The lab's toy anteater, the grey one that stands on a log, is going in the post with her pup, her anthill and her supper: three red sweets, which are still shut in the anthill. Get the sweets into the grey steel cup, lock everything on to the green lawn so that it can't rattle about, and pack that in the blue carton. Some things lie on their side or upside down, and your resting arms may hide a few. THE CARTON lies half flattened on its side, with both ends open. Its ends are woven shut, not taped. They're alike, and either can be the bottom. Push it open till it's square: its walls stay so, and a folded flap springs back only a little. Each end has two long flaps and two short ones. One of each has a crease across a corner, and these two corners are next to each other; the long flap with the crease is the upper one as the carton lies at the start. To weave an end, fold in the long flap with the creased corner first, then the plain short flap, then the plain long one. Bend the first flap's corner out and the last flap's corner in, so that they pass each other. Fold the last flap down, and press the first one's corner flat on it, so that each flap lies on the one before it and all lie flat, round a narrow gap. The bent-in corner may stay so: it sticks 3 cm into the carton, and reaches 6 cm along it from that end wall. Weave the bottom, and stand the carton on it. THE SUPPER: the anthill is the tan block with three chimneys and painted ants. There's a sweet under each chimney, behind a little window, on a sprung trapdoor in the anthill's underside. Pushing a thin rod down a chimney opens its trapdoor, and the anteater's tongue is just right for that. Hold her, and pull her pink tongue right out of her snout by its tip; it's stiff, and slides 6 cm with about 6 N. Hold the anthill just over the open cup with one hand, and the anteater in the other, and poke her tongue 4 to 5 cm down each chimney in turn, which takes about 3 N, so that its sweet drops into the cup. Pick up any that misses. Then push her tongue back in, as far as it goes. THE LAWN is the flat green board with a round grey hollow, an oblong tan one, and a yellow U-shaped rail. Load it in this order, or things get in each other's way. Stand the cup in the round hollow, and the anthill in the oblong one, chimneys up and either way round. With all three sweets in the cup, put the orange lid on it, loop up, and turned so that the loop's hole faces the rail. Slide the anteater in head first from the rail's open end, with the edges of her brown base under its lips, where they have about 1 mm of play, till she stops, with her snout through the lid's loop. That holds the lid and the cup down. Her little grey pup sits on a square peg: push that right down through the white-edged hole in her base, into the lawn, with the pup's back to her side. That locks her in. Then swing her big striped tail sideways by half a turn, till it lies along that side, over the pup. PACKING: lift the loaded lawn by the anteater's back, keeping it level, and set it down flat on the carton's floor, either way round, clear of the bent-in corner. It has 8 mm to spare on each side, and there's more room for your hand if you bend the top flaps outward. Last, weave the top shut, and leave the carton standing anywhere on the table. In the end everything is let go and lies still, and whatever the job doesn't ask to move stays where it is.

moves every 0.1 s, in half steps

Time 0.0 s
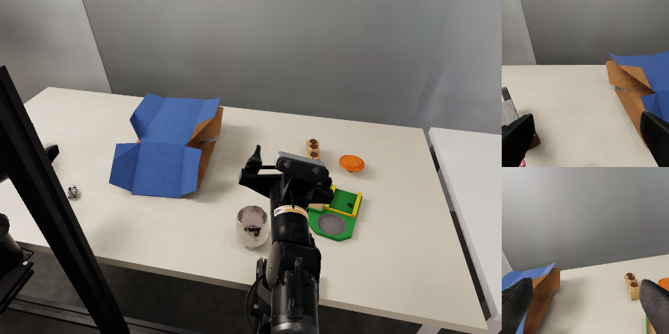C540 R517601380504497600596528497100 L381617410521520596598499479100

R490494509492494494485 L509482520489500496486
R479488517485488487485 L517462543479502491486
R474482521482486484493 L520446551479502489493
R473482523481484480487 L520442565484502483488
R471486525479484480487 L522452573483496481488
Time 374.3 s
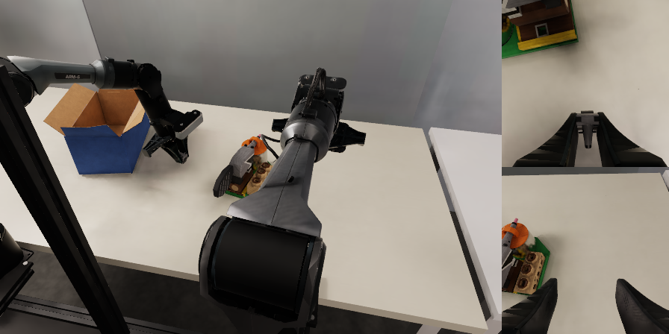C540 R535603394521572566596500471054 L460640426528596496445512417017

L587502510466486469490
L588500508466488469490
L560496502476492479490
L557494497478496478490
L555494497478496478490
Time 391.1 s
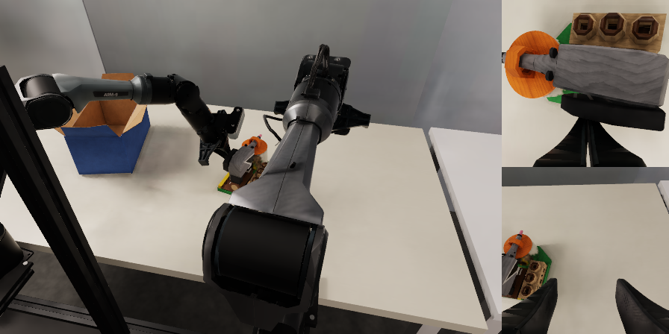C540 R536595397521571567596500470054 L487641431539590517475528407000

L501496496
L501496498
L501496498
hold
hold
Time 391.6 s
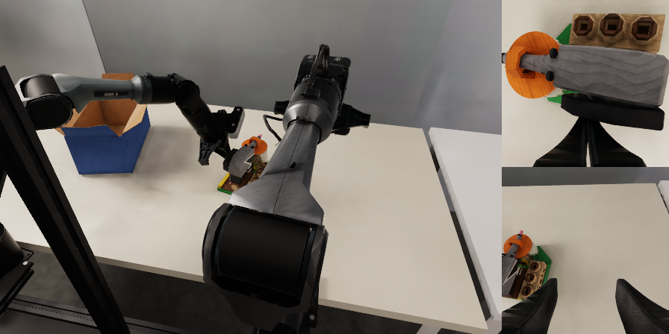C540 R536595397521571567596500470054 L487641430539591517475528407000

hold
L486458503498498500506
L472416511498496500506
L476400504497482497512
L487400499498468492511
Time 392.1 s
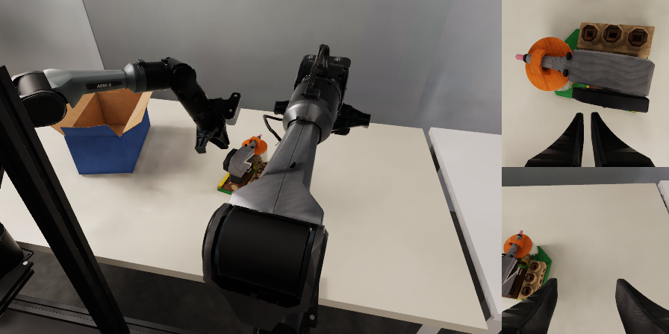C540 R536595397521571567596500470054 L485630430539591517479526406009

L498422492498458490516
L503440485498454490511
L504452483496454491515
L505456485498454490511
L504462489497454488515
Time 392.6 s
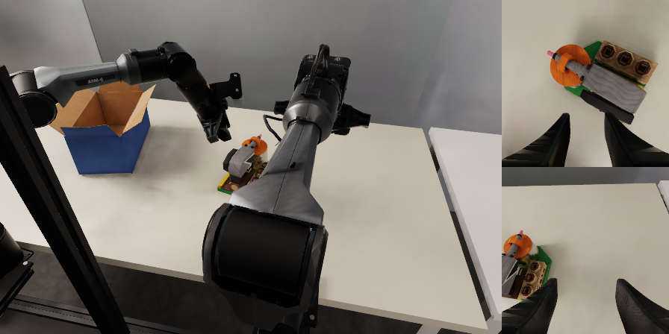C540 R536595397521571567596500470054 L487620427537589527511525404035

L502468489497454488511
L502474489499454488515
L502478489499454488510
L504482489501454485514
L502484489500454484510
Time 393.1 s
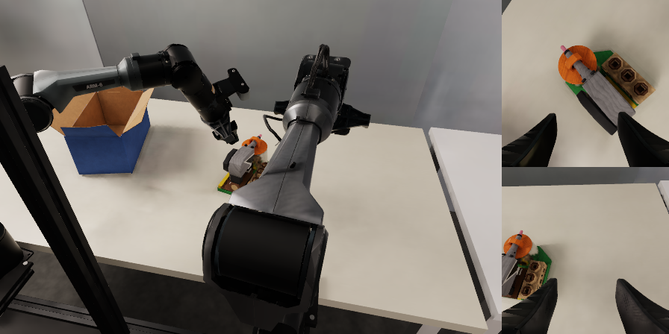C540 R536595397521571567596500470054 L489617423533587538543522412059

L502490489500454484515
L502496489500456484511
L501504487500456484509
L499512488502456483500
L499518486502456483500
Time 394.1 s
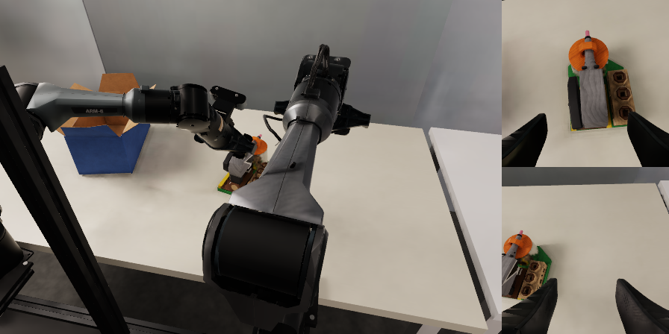C540 R536595397521571567596500470054 L490622415525578557587507452076

L506520509502492493500
L505522513503494495500
L505524513
L505522513501496498500
L503522512501496498500
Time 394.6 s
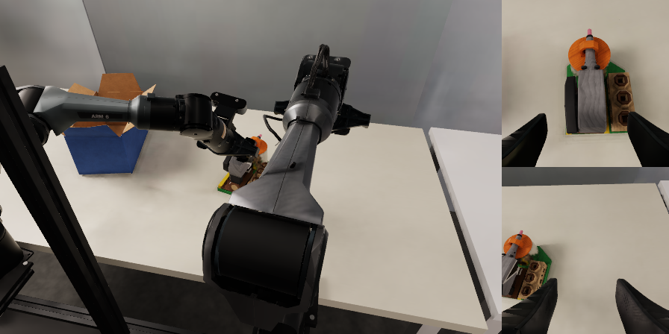C540 R536595397521571567596500470054 L491626416524577558590505456076

L503520512503496497500
L503514512
L500510510
L500506508
L499504506
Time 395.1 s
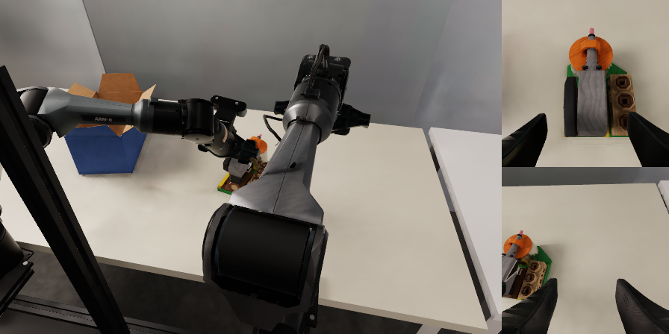C540 R536595397521571567596500470054 L491627417524577559591504458076

L499504506
L499504506
L499504506
L499504506
L499504506
L499502504
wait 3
L503514512
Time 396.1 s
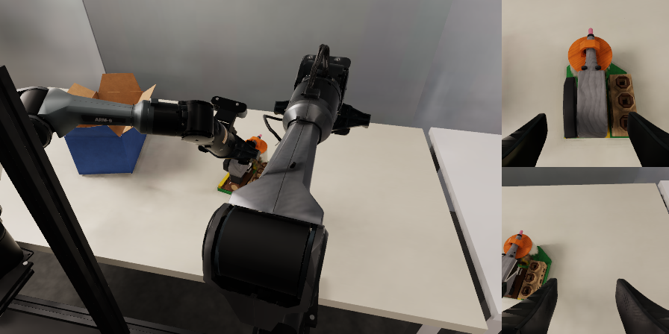C540 R536595397521571567596500470054 L492628417525576560590504457076

L507526521498502499500
L508532527
L508532525
L506522517
L505518511
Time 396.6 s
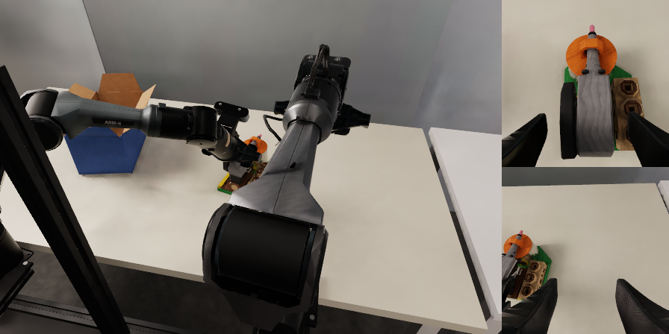C540 R536595397521571567596500470054 L493634421525577559590503457076

L505512511
L507512513
L507512513
L507510513
L507504513
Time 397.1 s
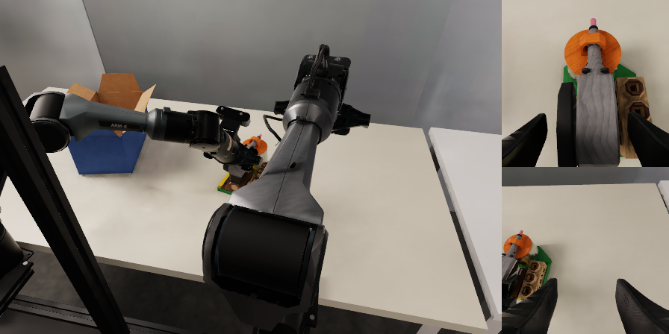C540 R536595397521571567596500470054 L493638423525577558590504457076

L506498509
L506494507
L505492505
L505492505
L505492505
L505492505
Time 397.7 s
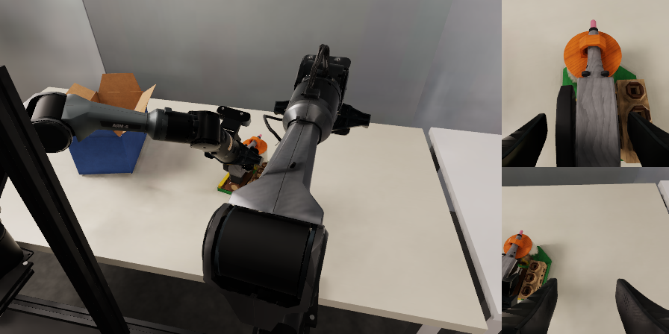C540 R536595397521571567596500470054 L494638424525577558590503457076

L503494503
L502496501
L502496501
L502496501
L502496501
L502496501
L502496501
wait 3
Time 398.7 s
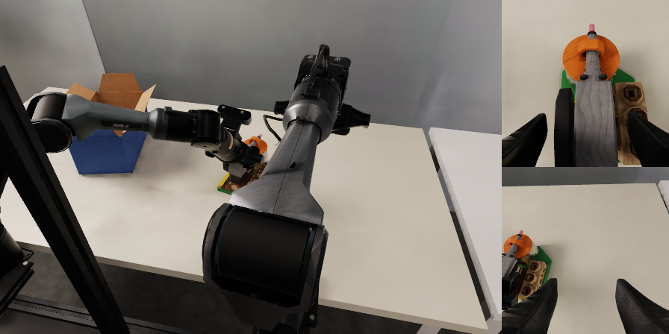C540 R536595397521571567596500470054 L494637424526577559590503457076

hold
L498500500500500500460
L498500500500500500460
L498500500500500500460
L500500498500500500460
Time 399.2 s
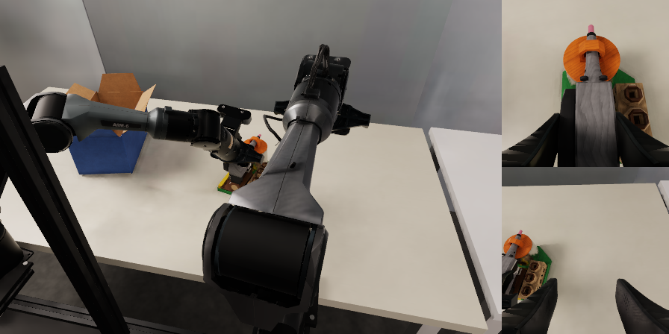C540 R536595397521571567596500470054 L494637424526577559590503457048

L500502498500500500460
L500502498500500500460
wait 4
L500494498
L500488498
L500482498
L498476500
L498476500
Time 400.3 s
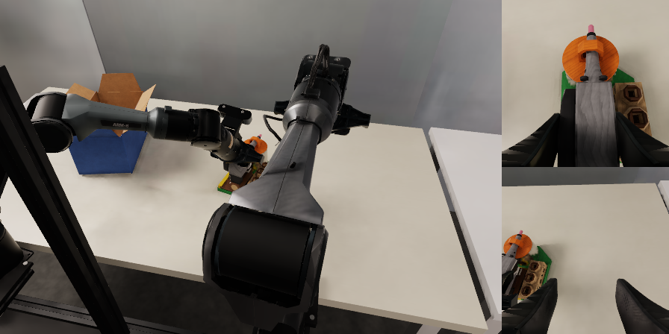C540 R536595397521571567596500470054 L494637424526577558590503456048

L500478500
L500480500
L500480500
L500480500
L500480500
L500480500
L500482502
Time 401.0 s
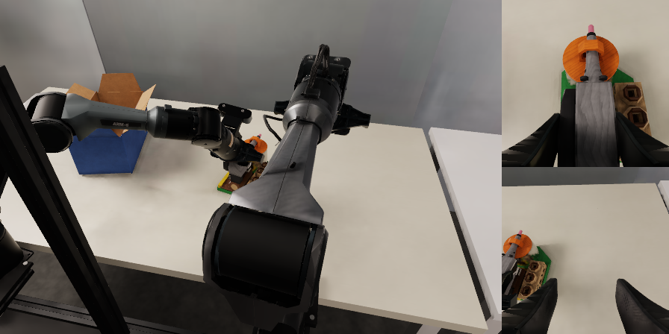C540 R536595397521571567596500470054 L494636424525577558590504457048

L500484502
L500486502
L502488500
L502488500
L502486501
L502488501
L502488500
L502486500
L502486501
L502488501
L502486501
L502486500
L502488500
L502488501
L502486501
L502486501
L502488500
L502488500
L502488501
L497456503
L491426506
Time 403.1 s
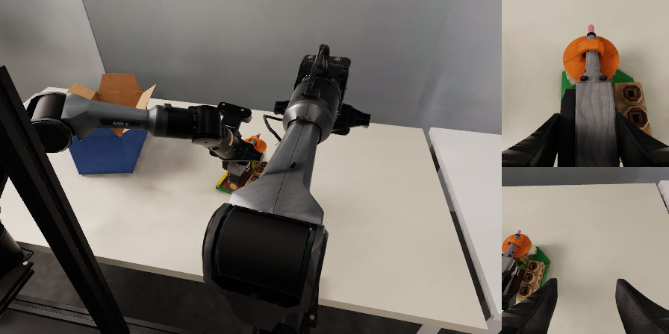C540 R536595397521571567596500470054 L493635424524578558590505457048

L465402517502496493490
L443388528504492491490
L429384540505490488490
L420394542506488490490
L415402541504488491490
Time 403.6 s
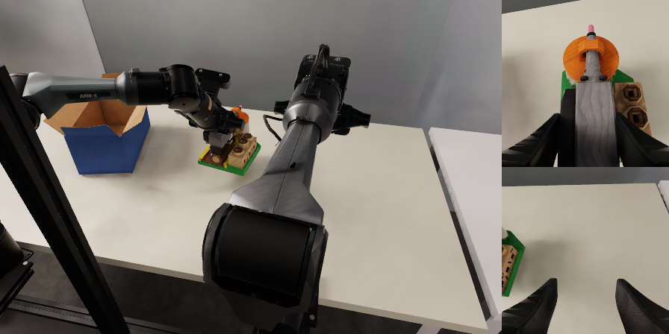C540 R536595397521571567596500470054 L481616429522577560593503462048

L414404537504490491490
L416404536504490491490
L418404536506490492490
L417410538506490492490
L413414539506490492490
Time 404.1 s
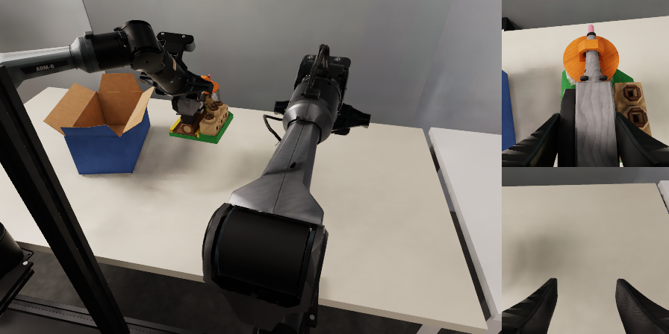C540 R536595397521571567596500470054 L463599437519575563596501471048

L414428537504490493490
L420442536502490493490
L435456530503494495490
L437466529503494495490
L431468531503494495490
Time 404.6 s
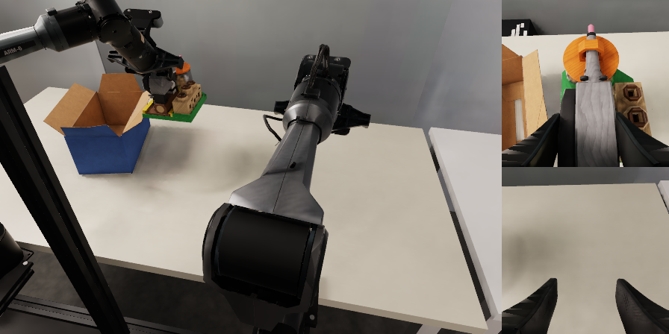C540 R536595397521571567596500470054 L447590443514576563597500478048

L439472529505494495490
L435474530505492495490
L432478533505492495490
L441480530503494495490
L438480533505494495490
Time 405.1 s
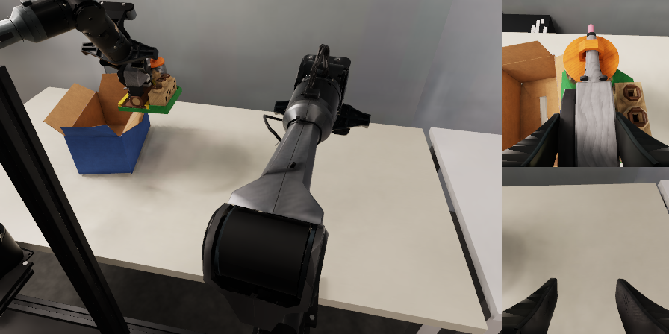C540 R536595397521571567596500470054 L431589449509577563599501485048

L436480534505494495490
L445480530507494494490
L442478534507494494490
L437478538506494492490
L449478535508496492490
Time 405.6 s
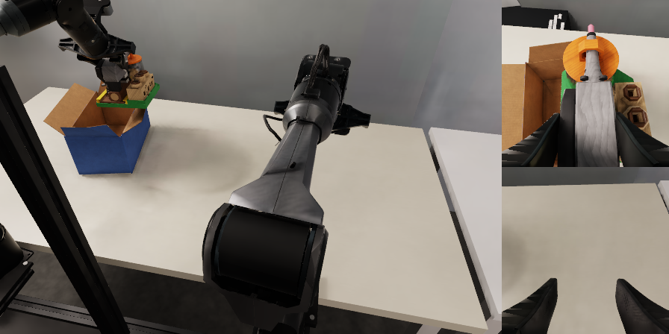C540 R536595397521571567596500470054 L418589454504579561600502491048

L443478536509496494490
L439478539509494494490
L449478535509496494490
L443486538509494494490
L445492538511494493490
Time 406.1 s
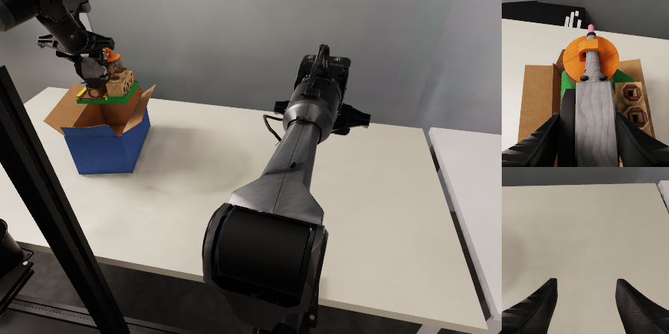C540 R536595397521571567596500470054 L403589459500581559600502497048

L462492532511498493490
L481504525513500495490
L496512519513502495490
L506516515513502493490
L506504515513500493490
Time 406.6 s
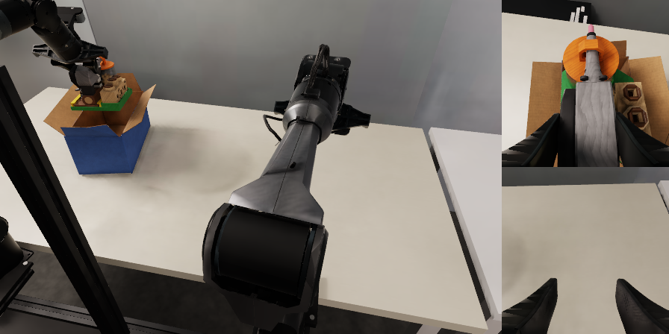C540 R536595397521571567596500470054 L397596461499581558600503499048

L508496515515500492490
L508492515515500492490
L506492515515500492490
L506492515515500494490
L506494515513500495490
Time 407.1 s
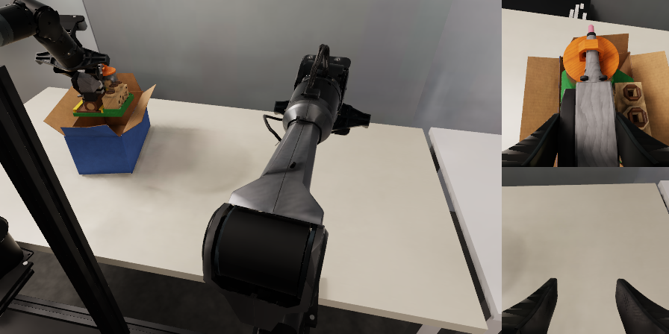C540 R536595397521571567596500470054 L397600461499581558600502499048

L506492517513500493490
L506490517513500493490
L508486515515500492490
L508482515513500493490
L506478515513500493490
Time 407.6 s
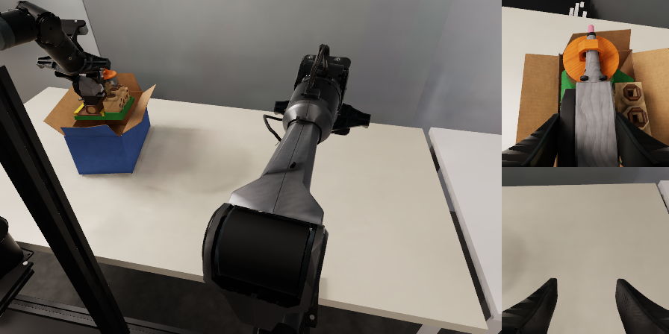C540 R536595397521571567596500470054 L397602461499581558600502499048

L506476515513500495490
L506476515513500495490
L508476515513500493490
L506476515513500493490
L506476515513500493490
L508476515513500493490
L508476515513500493490
L508476515513500493490
L508476515513500493490
L508476515513500493490
L507478513511500495490
L504484509509500496490
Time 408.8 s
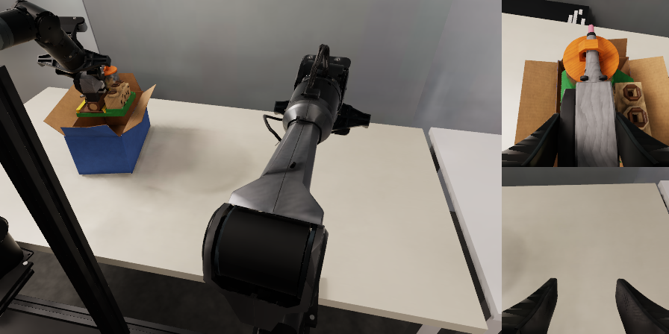C540 R536595397521571567596500470054 L398600463501579561600500499048

L501490506
L501494504
L500496502
hold
hold
L498508500
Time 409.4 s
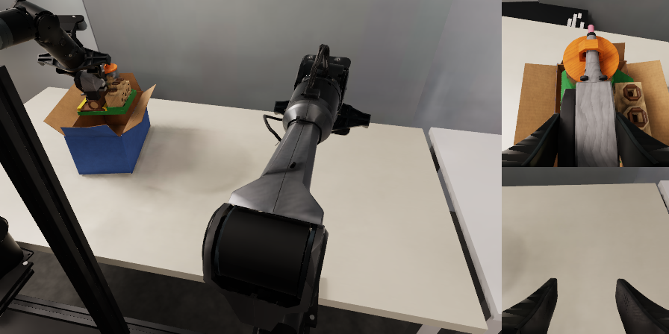C540 R536595397521571567596500470054 L398600463501578563600499499048

L498520500
L496534501502498501490
L497542503
L499550502
L500556502
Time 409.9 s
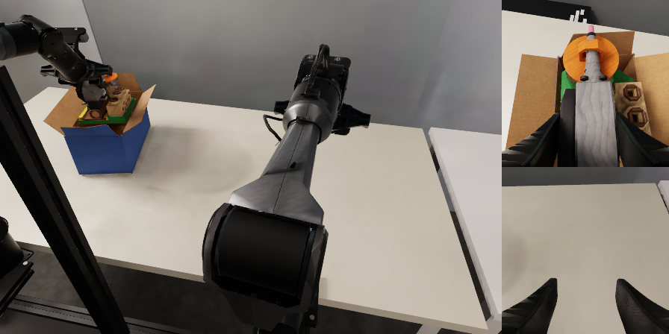C540 R536595397521571567596500470054 L397607463500578563600500500048

L500560502
L500564502
L503564503
L503564503
L503548503
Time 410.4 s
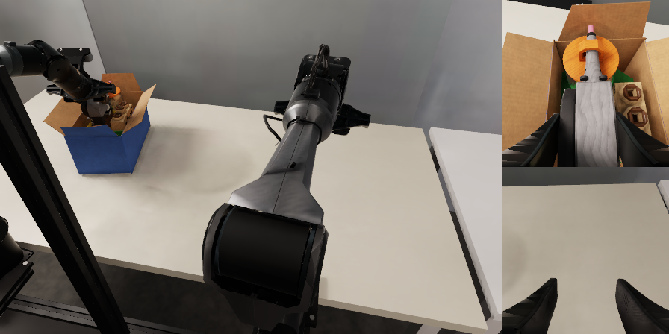C540 R536595397521571567596500470054 L396619462500577564600499501048

L503542503
L502538501
L502538501
L502530500
L502528500
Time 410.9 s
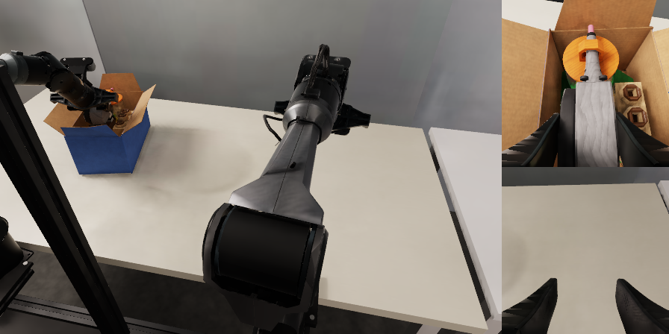C540 R536595397521571567596500470054 L396624463500576565600499501048

L500526500
L502528500
L502530500
L500530498
L500528498
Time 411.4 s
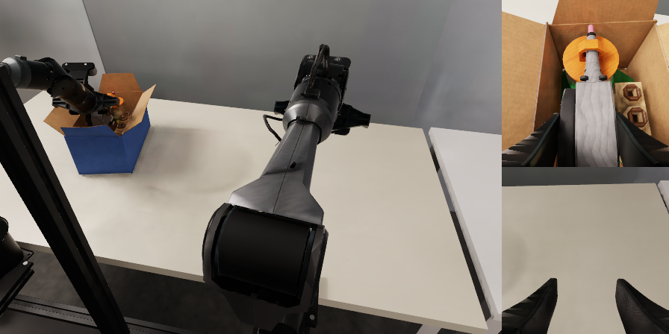C540 R536595397521571567596500470054 L397627463500576565600499500048

L500522498
L500516498
L500514498
L500512498
L500512498
L500512498
L500512498
L500512498
L500512498
